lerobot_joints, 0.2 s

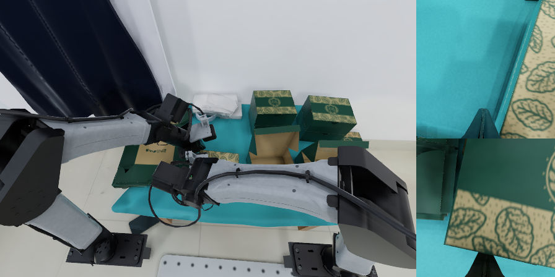R joints 73 112 80 -49 19 61, 168 50 53, 35 4 -94, 17 -99 2, 0. L joints -29 99 56 -18 23 40, 311 58 62, 21 -56 -80, -96 -27 -6, 0. Camera -22 6 623, 55 5 -83, 5 -100 -3
{"right_j1.pos": 73.0, "right_j2.pos": 112.5, "right_j3.pos": 79.6, "right_j4.pos": -48.7, "right_j5.pos": 18.7, "right_j6.pos": 61.5, "right_grip.pos": 0, "left_j1.pos": -29.3, "left_j2.pos": 98.9, "left_j3.pos": 56.3, "left_j4.pos": -17.8, "left_j5.pos": 22.7, "left_j6.pos": 40.1, "left_grip.pos": 0}

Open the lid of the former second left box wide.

{"right_j1.pos": 71.8, "right_j2.pos": 109.5, "right_j3.pos": 79.3, "right_j4.pos": -51.1, "right_j5.pos": 17.8, "right_j6.pos": 60.4, "right_grip.pos": 0, "left_j1.pos": -30.0, "left_j2.pos": 99.9, "left_j3.pos": 54.2, "left_j4.pos": -17.0, "left_j5.pos": 23.1, "left_j6.pos": 40.2, "left_grip.pos": 0}
